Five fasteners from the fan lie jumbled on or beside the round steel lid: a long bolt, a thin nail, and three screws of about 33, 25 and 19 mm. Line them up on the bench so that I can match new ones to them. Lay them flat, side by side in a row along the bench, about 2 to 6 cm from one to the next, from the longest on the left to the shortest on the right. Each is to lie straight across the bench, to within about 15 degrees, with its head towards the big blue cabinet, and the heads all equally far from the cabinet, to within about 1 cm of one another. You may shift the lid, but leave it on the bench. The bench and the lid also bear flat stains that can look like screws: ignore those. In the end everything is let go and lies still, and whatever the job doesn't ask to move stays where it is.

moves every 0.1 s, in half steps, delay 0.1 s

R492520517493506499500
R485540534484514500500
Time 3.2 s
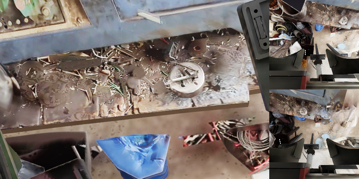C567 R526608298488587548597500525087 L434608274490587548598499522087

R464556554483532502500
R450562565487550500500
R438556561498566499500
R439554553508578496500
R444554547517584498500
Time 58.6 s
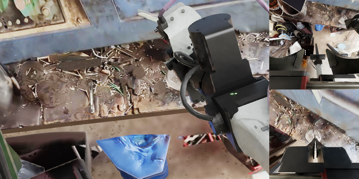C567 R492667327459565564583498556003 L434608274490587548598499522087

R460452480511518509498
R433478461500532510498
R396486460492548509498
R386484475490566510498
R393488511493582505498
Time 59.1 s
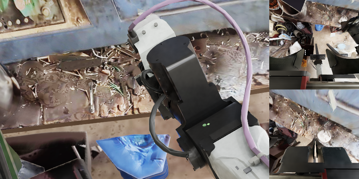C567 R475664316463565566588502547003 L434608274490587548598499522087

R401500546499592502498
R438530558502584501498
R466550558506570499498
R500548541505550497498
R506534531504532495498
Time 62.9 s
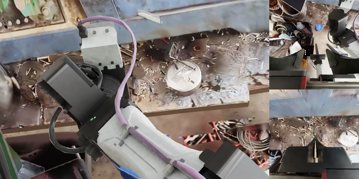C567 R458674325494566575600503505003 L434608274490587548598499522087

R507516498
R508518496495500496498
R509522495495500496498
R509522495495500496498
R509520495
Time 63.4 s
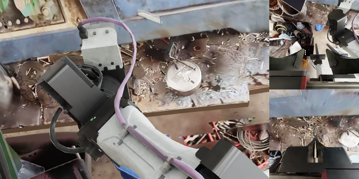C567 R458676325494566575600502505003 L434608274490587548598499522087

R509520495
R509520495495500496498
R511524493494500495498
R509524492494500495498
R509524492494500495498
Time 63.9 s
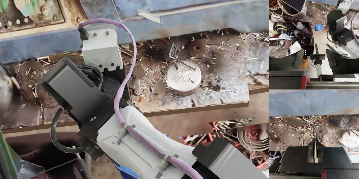C567 R458678325495567574600502505003 L434608274490587548598499522087

R509520492495500496498
R511520493495500496498
R511520493495500496498
R511522493494500495498
R511524493494500495498
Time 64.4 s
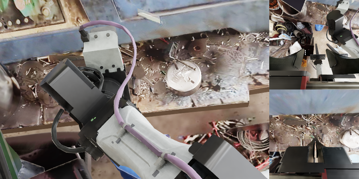C567 R458679325496567574600501505003 L434608274490587548598499522087

R511524493494500495498
R500500500500500500498
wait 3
R502500501500500500522
R502500501500500500522
R502500501500500500517
hold
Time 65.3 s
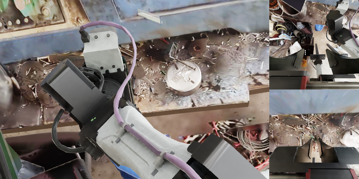C567 R458679325496567574600501505024 L434608274490587548598499522087

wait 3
R497466503505500507500
R492432507511500512500
R493398505517496517500
R496366502524494522500
R533382488524472512500
R571426473519452495500
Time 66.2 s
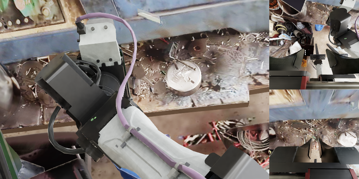C567 R457668326490561579600507507024 L434608274490587548598499522087

R613474475509426476525
R626490494504406467525
R614486518505386475514
R594482527509372486500
R552486524509384495500
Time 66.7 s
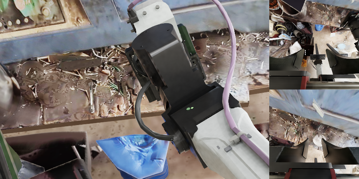C567 R489663330468563571588493546048 L434608274490587548598499522087

R515486517510400500500
R476502498505424504500
R463522475496446505500
R469530465489464504500
R477528468489476504500
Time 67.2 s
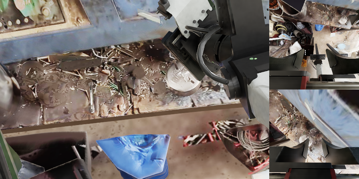C567 R494664335445561557566490574048 L434608274490587548598499522087

R484522479492486504500
R486516489497492503500
R488510490497492503500
R490506490499492504500
R492504491499492504500
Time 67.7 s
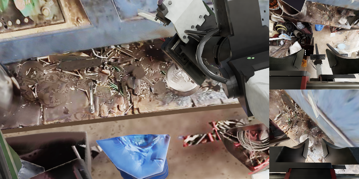C567 R493667335445563555565491575048 L434608274490587548598499522087

R490502490499492504500
R489502488499492504500
R489502488499492504500
R489502488499492504500
R490502490499492504500
R490502490499492504500
R490502490499492504500
R489502488499492504500
R489504488499492504500
R490504490500492503500
R492504491499494502500
R493504489499494502500
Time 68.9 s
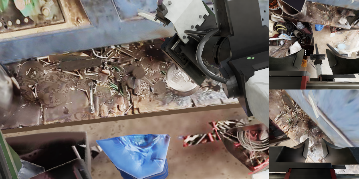C567 R493666335444562555565491576048 L434608274490587548598499522087

R493504489497494503500
R495504491497494503500
R493504489497494503500
R493504489497494503500
R493506489499494502500
R493506489
R493506489
R495506491
R495506491
R495506491
R494508485495498503500
R491512480493500505500
R488510480495502503500
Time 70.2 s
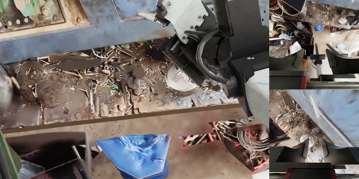C567 R493667334443562554564491576048 L434608274490587548598499522087

R485506483496502505500
R486502489497502503492
R491504492496502502492
R495502496497502500495
R497502500
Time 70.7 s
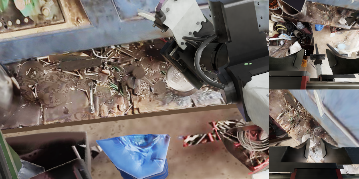C567 R492668333443562553564493577041 L434608274490587548598499522087

R497502500
R497502500
hold
hold
hold
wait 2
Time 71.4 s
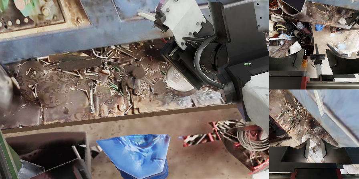C567 R492669333443563553564494577041 L434608274490587548598499522087

hold
hold
hold
hold
hold
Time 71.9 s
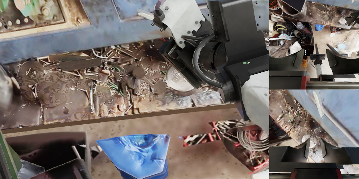C567 R491668333443562553564494576041 L434608274490587548598499522087

hold
hold
hold
hold
hold
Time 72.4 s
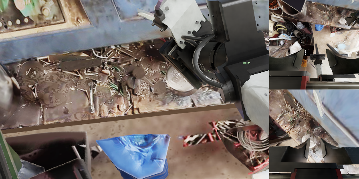C567 R491669333443563553565494576041 L434608274490587548598499522087

R498504499500500500474
R498506499498500499474
R498510499497500500485
R500512497
R501510498
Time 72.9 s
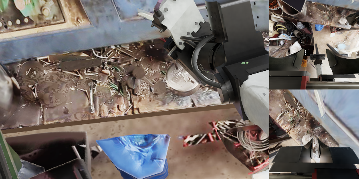C567 R491670333444564552565495576015 L434608274490587548598499522087

R501508498497500500500
R501510498
R501512498
R501510498497500500500
R501510498
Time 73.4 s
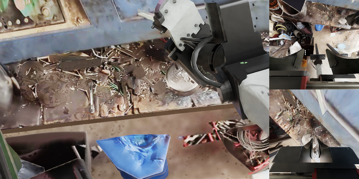C567 R491672332444565551565496576015 L434608274490587548598499522087

R501510498
R501510498497500500500
R501510498
R501512498
R501512498497500500500
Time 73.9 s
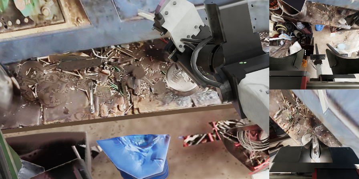C567 R491673332444566551565496576015 L434608274490587548598499522087

R501514496
R500500500500500500500
R500500500
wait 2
R500502500500500500494
R500502500500500500494
R500500500500500500495
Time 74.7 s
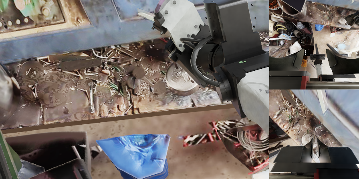C567 R491673332444566551565496576009 L434608274490587548598499522087

hold
hold
hold
hold
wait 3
R500500500500500500495
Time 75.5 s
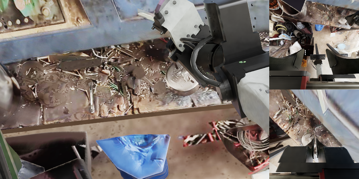C567 R491673332444566551565496576006 L434608274490587548598499522087

R500500500500500500495
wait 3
R499470504509500502499
R499438507515500504499
R497424507519498505499
R495410509523498506499
R484422500523484500499
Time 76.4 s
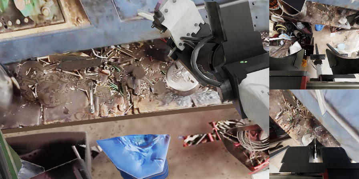C567 R491668333443563553565494576001 L434608274490587548598499522087

R473446489519468495499
R454464468516442487499
R438474450512420482499
R428478439512406482499
R426492430511398483499
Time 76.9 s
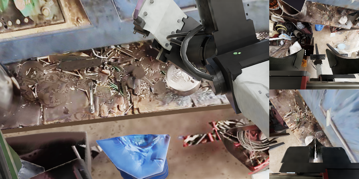C567 R483660331435563542539481590001 L434608274490587548598499522087

R432526409506394487500
R438546393502394494500
R453558405501414498500
R464556427502434504500
R478544454499458507500
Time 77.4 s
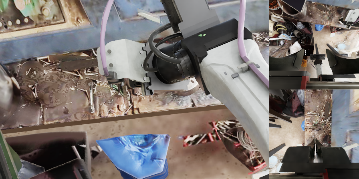C567 R473667319428569506485476596001 L434608274490587548598499522087

R486536466495474506500
R493530471492484507500
R494524472489488507500
R494518485493492505500
R496514499499496504500
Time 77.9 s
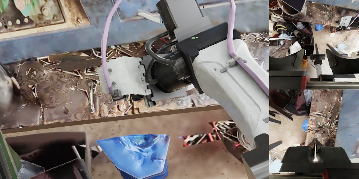C567 R472673318428569500477476594001 L434608274490587548598499522087

R494508501
R496504499
R496502499
R496502499
R496500499501496506500
R496500499
R496500499
R496498499
R496498499
R496498499
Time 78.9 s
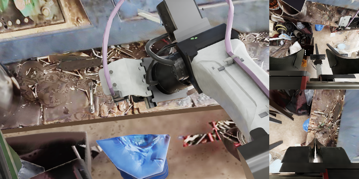C567 R472674318428569500477476594001 L434608274490587548598499522087

R496498499
R496498499
R497498497
R497498497
R497498497
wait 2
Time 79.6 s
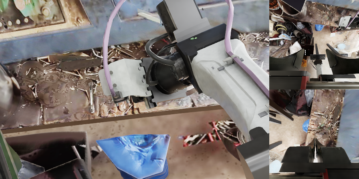C567 R471674318427568499476476594001 L434608274490587548598499522087

hold
R501504496497500500500
R503508497
R504510495497500497500
R504512495
R502512494
R504512495497500497500
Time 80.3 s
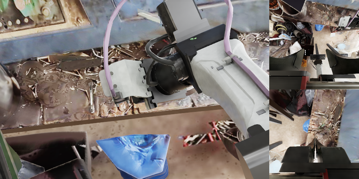C567 R471675317427568498476476594001 L434608274490587548598499522087

R504514495
R505516494494502498500
R505514494494502498500
R505514494
R503514493
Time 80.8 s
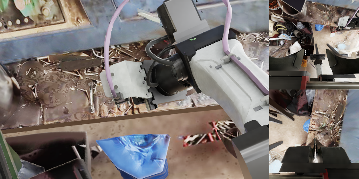C567 R471677317427569497475478594001 L434608274490587548598499522087

R503514493495500496500
R503516493494500498500
R505516491493500497500
R505514491494502498500
R503510493495500496500
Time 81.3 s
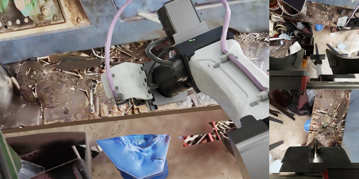C567 R471679317428569496475480595001 L434608274490587548598499522087

R505512491495502496500
R506514492493502497500
R506518492493502497500
R500500500500500500500
R500500500
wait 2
R503500500500502500524
R503500500500502500524
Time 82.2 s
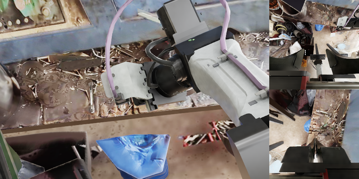C567 R471679317427568496475480595004 L434608274490587548598499522087

R503500500498500499517
R504502495
R504502495
R504502495
R500470500506500502500
R498438506515500504500
R498426506516502505500
R498416509518506507500
R499432507511524506500
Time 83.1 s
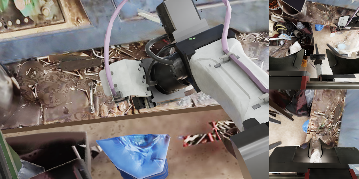C567 R470673319426567500475473593024 L434608274490587548598499522087

R499456504501544506500
R503478503491572505500
R502484507485592506500
R501478518485608509500
R503468531488618511500
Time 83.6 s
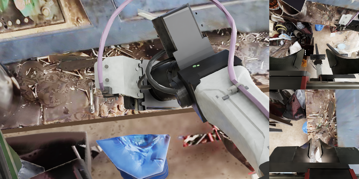C567 R470672316429567520510481598024 L434608274490587548598499522087

R507464536489624514524
R512464536489628514524
R519466534490630515514
R524470530491632514500
R530470527496632515500
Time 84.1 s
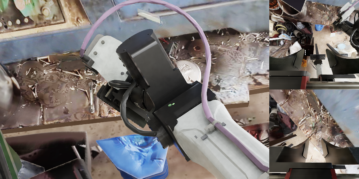C567 R468672318449570549564492577048 L434608274490587548598499522087

R531466528500632513500
R534466528501634511500
R537476525502634510500
R546494514499634507500
R553504502502634504500
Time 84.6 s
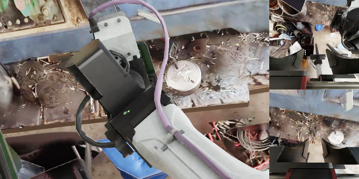C567 R466667322486571569598503517048 L434608274490587548598499522087

R557502497506632502500
R558498493508632499500
R565488486513626493500
R574480478517622485500
R577480472514598480500
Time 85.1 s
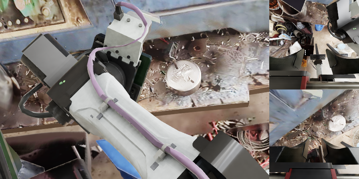C567 R465668325529574561583512446048 L434608274490587548598499522087

R574480470512576476500
R571492470507548472500
R561502475504528470500
R552508480501514470500
R541506487501506473500
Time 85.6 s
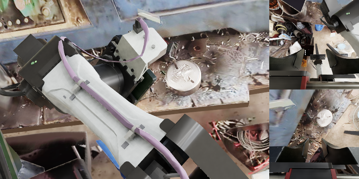C567 R471671322552573545557510418048 L434608274490587548598499522087

R531506494502502478500
R523508498503500484500
R523504498503500484500
R523502498503500484500
R523500498503500484500
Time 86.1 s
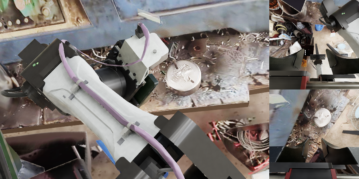C567 R471673321553573544556508418048 L434608274490587548598499522087

R523498498503500484500
R523498498504500485500
R523496498504500485500
R523496498504500485500
R523496498504500485500
R523496498504500485500
R523496498504500485500
R523496498504500485500
R520496498504498485500
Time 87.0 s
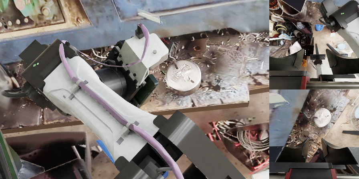C567 R471673321554572544556508418048 L434608274490587548598499522087

R517496495502498488500
R512496494499498492500
R509496495498500493500
R508496496499500494500
R508496496499500494500
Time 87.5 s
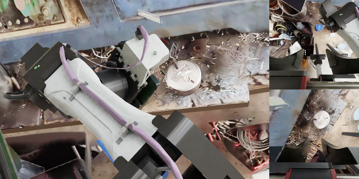C567 R473673321556569545556508418048 L434608274490587548598499522087

R507496495
R507496495
R507496495499498494500
R507498495498498493500
R507498495497498495500
R507498495
R507498495
R507498495497498495500
R508502491497498495476
R507506488494500495476
R507510488494500495486
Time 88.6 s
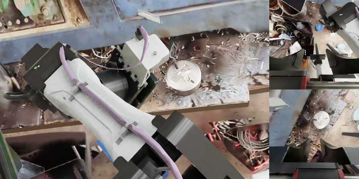C567 R473673321557569545556507418025 L434608274490587548598499522087

R506510489494500495500
R506512489494500495500
R506512489494500495500
R506512489494500495500
R505512491494500495500
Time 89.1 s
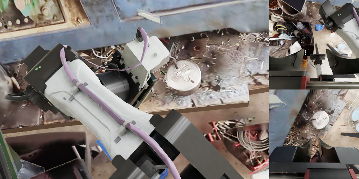C567 R474675321558569544556505418024 L434608274490587548598499522087

R506512489494500495500
R505512491494500495500
R505510491495500496500
R505510491495500496500
R505512491495500496500
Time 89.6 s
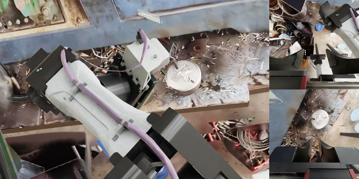C567 R474677320559568543556503418024 L434608274490587548598499522087

R505514491494500495500
R505516491494500495500
R505514491494500495500
R505510491495500496500
R505508491495500496500
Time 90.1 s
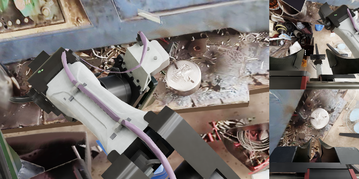C567 R474679320560568542557501418024 L434608274490587548598499522087

R505510491495500496500
R505514491494500495500
R505514491494500495500
R506518489494500495500
R500500500500500500500
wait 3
R500500500500500500476
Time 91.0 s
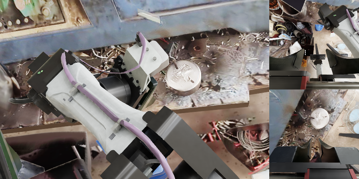C567 R474679320560568542557501418024 L434608274490587548598499522087

R500500500500500500476
R500500500500500500490
hold
hold
hold
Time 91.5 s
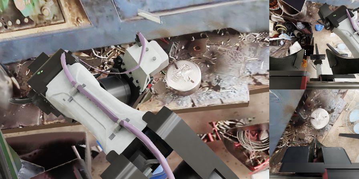C567 R474679320560567543557501418002 L434608274490587548598499522087

R495470503505500507499
R491440508510500513499
R487412510516500518499
R484384513522498523499
R473394514520482519499
R463422514517464511499
R445456517510436498499
R426470525506416489499
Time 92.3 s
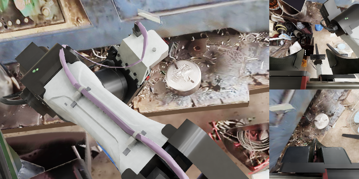C567 R472668320552568551564509423002 L434608274490587548598499522087

R410462538508402491499
R400448547511394496499
R385440553517390508499
R371440555519388518499
R382456551520408524499
